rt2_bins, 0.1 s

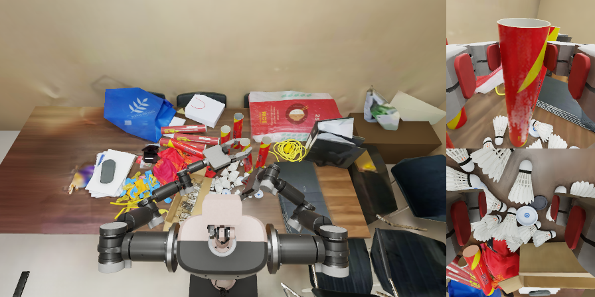R 418 -102 92, 13 32 -94, -92 39 0, 102. L 621 -130 295, 52 -85 -12, -84 -53 11, 58. Camera -163 -5 1462, 55 1 -84, 2 -100 0

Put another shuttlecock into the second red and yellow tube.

0 129 131 119 128 128 125 26 128 128 128 128 128 128 117
